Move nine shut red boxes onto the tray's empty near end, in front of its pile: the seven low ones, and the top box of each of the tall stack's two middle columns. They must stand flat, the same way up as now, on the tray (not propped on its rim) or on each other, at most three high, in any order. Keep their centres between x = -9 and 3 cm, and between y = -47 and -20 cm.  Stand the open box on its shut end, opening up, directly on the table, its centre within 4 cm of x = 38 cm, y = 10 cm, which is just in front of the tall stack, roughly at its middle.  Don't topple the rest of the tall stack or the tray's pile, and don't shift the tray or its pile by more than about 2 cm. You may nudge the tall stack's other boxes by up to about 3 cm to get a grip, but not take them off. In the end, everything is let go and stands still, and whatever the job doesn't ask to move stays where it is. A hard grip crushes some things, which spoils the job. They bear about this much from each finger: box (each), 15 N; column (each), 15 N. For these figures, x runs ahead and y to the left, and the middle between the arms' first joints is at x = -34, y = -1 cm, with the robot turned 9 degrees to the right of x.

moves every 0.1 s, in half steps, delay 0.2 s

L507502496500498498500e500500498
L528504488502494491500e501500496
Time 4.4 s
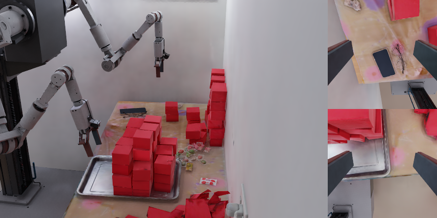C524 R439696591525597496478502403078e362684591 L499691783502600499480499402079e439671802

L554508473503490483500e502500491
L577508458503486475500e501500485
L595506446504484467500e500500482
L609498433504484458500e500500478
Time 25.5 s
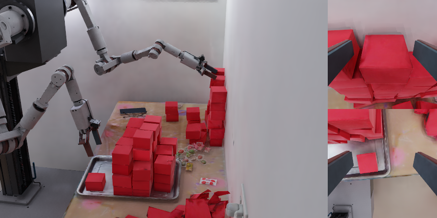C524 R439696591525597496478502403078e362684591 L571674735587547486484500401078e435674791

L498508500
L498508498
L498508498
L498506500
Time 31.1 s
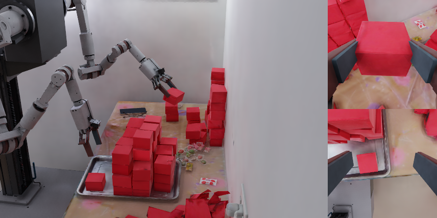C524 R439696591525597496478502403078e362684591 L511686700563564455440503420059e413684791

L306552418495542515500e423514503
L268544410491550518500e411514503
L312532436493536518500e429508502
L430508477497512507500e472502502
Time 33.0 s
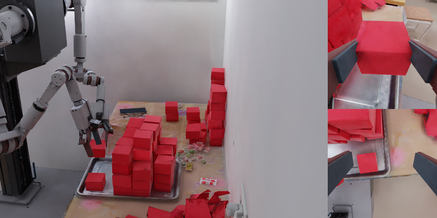C524 R439696591525597496478502403078e362684591 L434712627500555416400492495059e403685776

L508520429490508492500e542470453
L511516451495506493500e529474464
L509510474e518484478
L504502489e507494493
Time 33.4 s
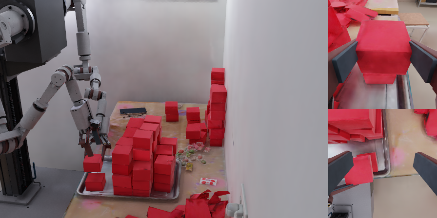C524 R439696591525597496478502403078e362684591 L433718608495548412400499505059e413678765

hold
hold
hold
hold
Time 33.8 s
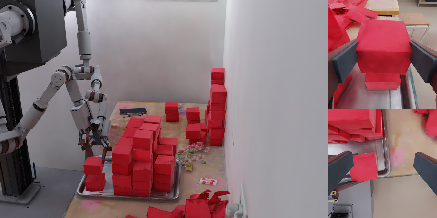C524 R439696591525597496478502403078e362684591 L434718606495547412400500505059e414677763

L500512500
L500524500
L498530500e474506493
L498528498e467506488
L497518496
L500514500
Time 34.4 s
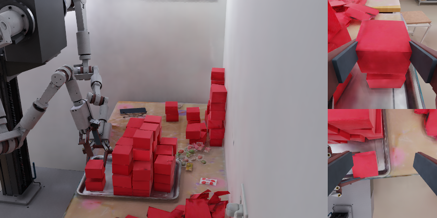C524 R439696591525597496478502403078e362684591 L434722606495547412400501506059e413677762

L500514500
L500510500498500500520e485502495
L500502500498500500520e483504495
L498500500500500502515
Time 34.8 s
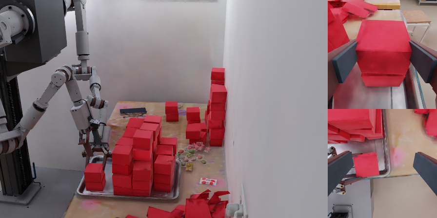C524 R439696591525597496478502403078e362684591 L434726606495547412400501506064e410677761

hold
hold
hold
hold
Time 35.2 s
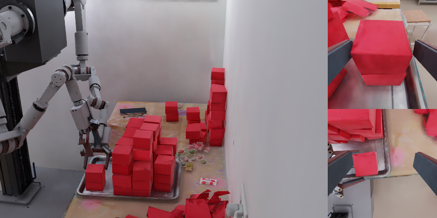C524 R439696591525597496478502403078e362684591 L434726606495547412400500506078e409678760

L502452508
L501404516
L502432510
L500482502
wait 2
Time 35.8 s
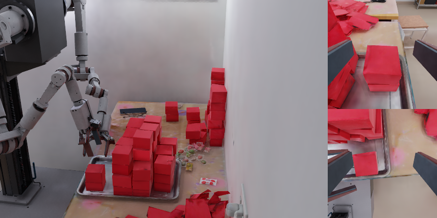C524 R439696591525597496478502403078e362684591 L434712607495546411400500506078e408678762

hold
L500502510e493506507
L500506533502496500500e483516528
L501512565506490501500e468530553
L500512594509484502500e454536574
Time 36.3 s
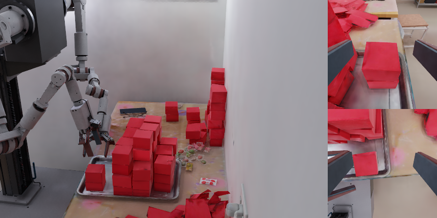C524 R439696591525597496478502403078e362684591 L434713609495547412400500505078e406680764

L501510616509480504500e445538591
L503504628509478504500e440534596
L506496631509476502500e437526594
L505490619507478503500e443518585
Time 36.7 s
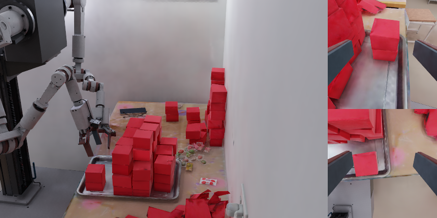C524 R439696591525597496478502403078e362684591 L436715634507553416401498490078e396687781

L505490597505482503500e456510568
L506492560502488502500e474504542
L501498524e489502516
L499500504
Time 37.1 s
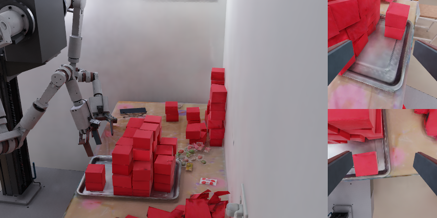C524 R439696591525597496478502403078e362684591 L438712654518556419403497476078e387690794

hold
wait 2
L522500508500494500500e498500498
L580496531498476500500e487500498
L650494568496452501500e473500495
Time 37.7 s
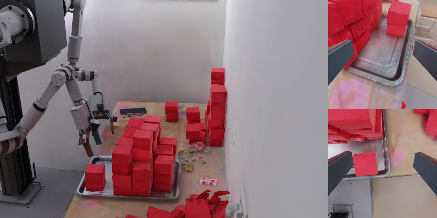C524 R439696591525597496478502403078e362684591 L438713655518556419403497476078e386690796

L701494617494434501500e458500492
L721500670494422501500e449498492
L720506725496412499500e443496491
L689510764499412494500e439494490
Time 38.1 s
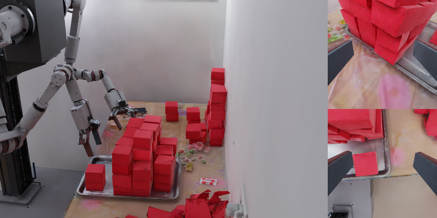C524 R439696591525597496478502403078e362684591 L472712674548554431420495440078e379690795

L646512785500418492500e438490488
L599512780504426491500e441490489
L557508748507440493500e451490489
L526504691507456493500e464490491
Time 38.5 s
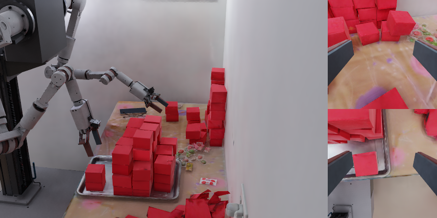C524 R439696591525597496478502403078e362684591 L509713729582550472470496405078e367689793

L509502615503474495500e476494494
L500502541502490500500e491498498
L500500508
hold
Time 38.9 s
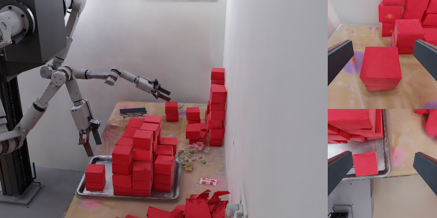C524 R439696591525597496478502403078e362684591 L515714763588547498498500400078e360687792

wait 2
L500512500
L500524500500502500500
L500530502e511506543
L500528502e514506548
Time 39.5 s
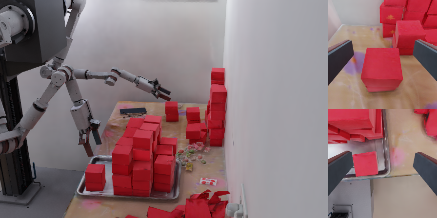C524 R439696591525597496478502403078e362684591 L515715763589546498498500400078e361687793

L500528500502504500500
L500528498
L500530500
L500526502500502500500e506502521
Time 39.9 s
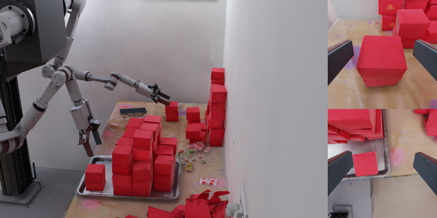C524 R439696591525597496478502403078e362684591 L515721763588547497497499400078e362688799

L500524502500502500495e507502525
L500526500502502500495
L500524500500500500495
L498514502500500500495
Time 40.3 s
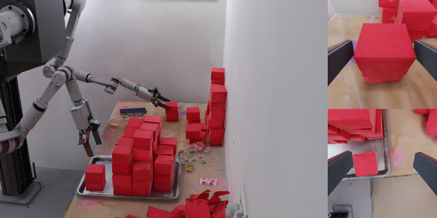C524 R439696591525597496478502403078e362684591 L515727764588547496495500400076e362688802

L498504500500500500495e504500509
L500500500500500500495e506502509
L502500500500500500495
L500500500500500500495
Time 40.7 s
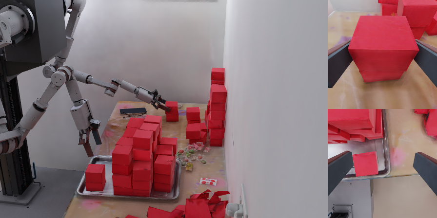C524 R439696591525597496478502403078e362684591 L514729764588547496496499400070e362688801

L500500500500500500495
L500500500500500502495
L500500500500500500495
L500498500500500500495
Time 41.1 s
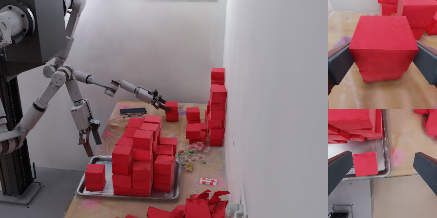C524 R439696591525597496478502403078e362684591 L514730764588547496496499400063e362688802

hold
hold
hold
hold
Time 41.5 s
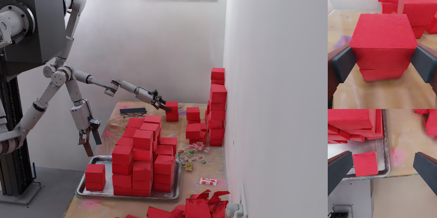C524 R439696591525597496478502403078e362684591 L514729764588547496496499400059e362688802

L500480500500500500495
L500460500500500500495
L502424498500500498495
L502396498500500498507
L501432496
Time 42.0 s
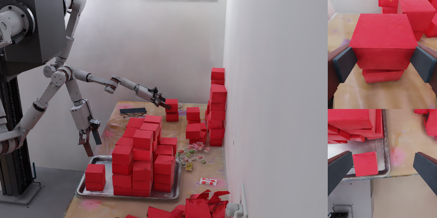C524 R439696591525597496478502403078e362684591 L514722764588548497496500400059e363688803

L502480498
Le506500509
hold
hold
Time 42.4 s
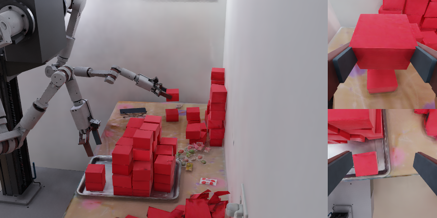C524 R439696591525597496478502403078e362684591 L515711764589546496496499400059e365689805

hold
hold
L497504486499502504500e506502501
L487510447498510509500e513502493
L473514395497524515500e522504486
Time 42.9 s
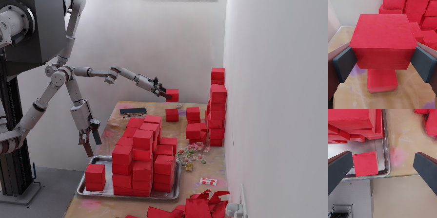C524 R439696591525597496478502403078e362684591 L515712763588547496495499400059e366689805

L453518348498536521500e532506477
L431514308496548523500e541506471
L401504281497560525500e546506466
L371488271500570522500e550504464
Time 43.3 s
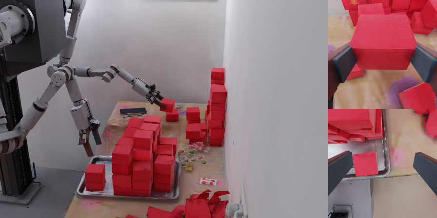C524 R439696591525597496478502403078e362684591 L506717738578558478475497403059e371690802

L344474278499578516500e550502464
L326464302500580512500e546500466
L323460337502576508500e544498467
L339458377498568502500e535496473
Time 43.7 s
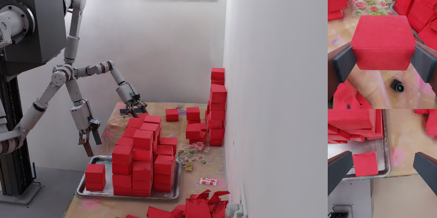C524 R439696591525597496478502403078e362684591 L476715692546569444429490430059e380690795

L369466418498554500500e527498480
L422478456500532500500e516498487
L473490485500512500500e507500495
L495498497
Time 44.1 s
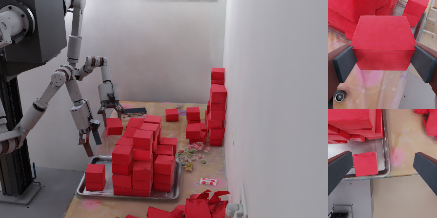C524 R439696591525597496478502403078e362684591 L445708668515569430406488468059e387690790

hold
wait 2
L500502490498502498500e502500498
L493502454495508497500e511498485
L485504413491516496500e528492466
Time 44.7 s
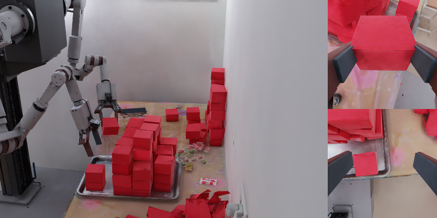C524 R439696591525597496478502403078e362684591 L443707667513569429405488471059e388689788

L478504380486522493500e538488454
L475506364484524491500e546484444
L471506357484524491500e551478437
L474506360484522491500e552472433
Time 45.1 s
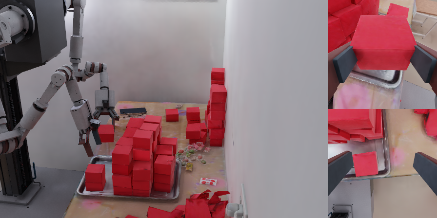C524 R439696591525597496478502403078e362684591 L440707647506562422402490484059e394688781

L479504372484520491500e550470435
L484506391486516493500e546468442
L493504412488510492500e537470450
L497504435491506494500e527476462
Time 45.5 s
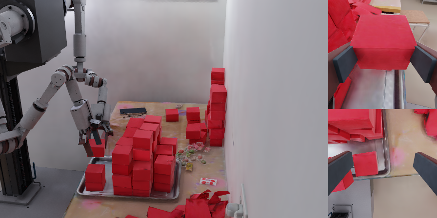C524 R439696591525597496478502403078e362684591 L434708615496550414400496502059e405682767

L499504464495504497500e516484476
L500502488e506494491
hold
hold
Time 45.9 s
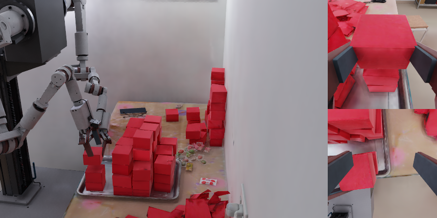C524 R439696591525597496478502403078e362684591 L434709607495547412400500505059e409678761

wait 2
L502512498
L502524498
L500530500
L500528500
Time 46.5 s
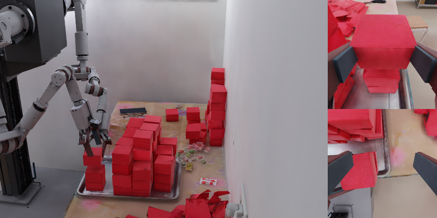C524 R439696591525597496478502403078e362684591 L434711606495546412400500505059e409678761

L500518500e485502495
L500512500e482502493
L500512500
L498508500500500500520
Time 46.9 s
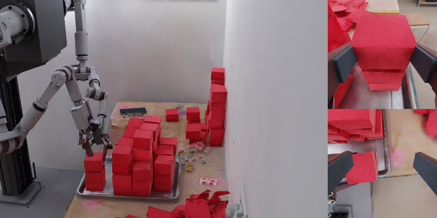C524 R439696591525597496478502403078e362684591 L434715606495547412400501506059e409678761

L500502500500500500520
L500500500500500500515
hold
hold
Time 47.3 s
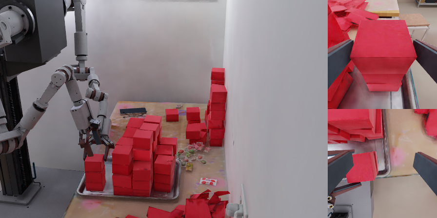C524 R439696591525597496478502403078e362684591 L434716606495546412400500506076e408678760

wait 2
L502452508
L501404516
L502432508
L502480500
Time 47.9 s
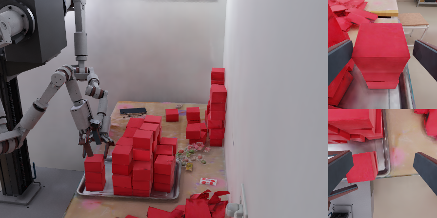C524 R439696591525597496478502403078e362684591 L434711608495547412400499506078e407678761

L500500500
hold
hold
L502504512500498500500e494506509
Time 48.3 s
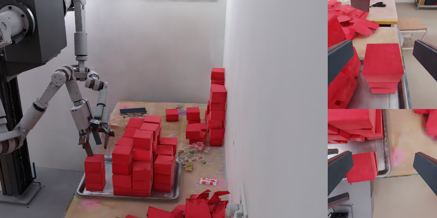C524 R439696591525597496478502403078e362684591 L434703607495546411400500506078e406679763

L508510541500492500500e474522534
L512518579500484502500e450538565
L514522611501478504500e430544589
L517520635503474504500e416542602
L517514646504472501500e411534605
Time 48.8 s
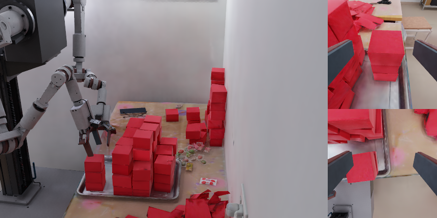C524 R439696591525597496478502403078e362684591 L437706619502546411400500497078e400683770

L514506640502474502500e414522601
L509502616502480502500e431512581
L505502575502488502500e457504551
L500500529e484502520
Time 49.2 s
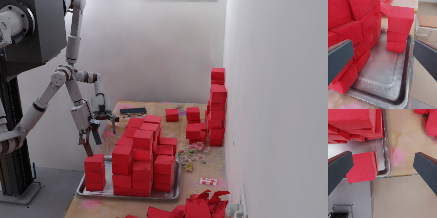C524 R439696591525597496478502403078e362684591 L441707648519548414402499478078e384690790

L499500506
hold
hold
hold
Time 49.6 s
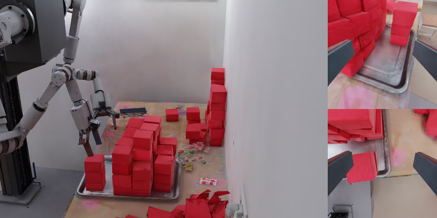C524 R439696591525597496478502403078e362684591 L441707654521549415403498475078e379690795

L524506507502494500500e501500496
L586522532508480500500e516500489
L663536570517464503500e537498480
L728540610521448504500e555496471
L764532649522434506500e567492466
L770516687518424509500e574488461
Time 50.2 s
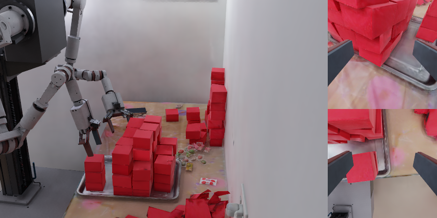C524 R439696591525597496478502403078e362684591 L465714665536556426410499456078e384690793

L754498712512416510500e575482458
L718488722508416511500e571480459
L673482714504422509500e566478462
L625480685499432506500e555478467
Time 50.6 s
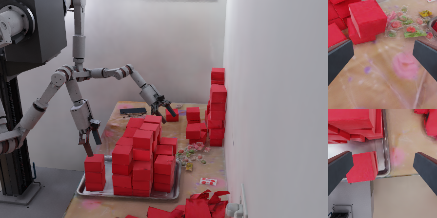C524 R439696591525597496478502403078e362684591 L519718706564568463449501414078e398687785

L579484641499448504500e540482476
L541490582499470504500e526488485
L516496529498490502500e511494494
L505498503
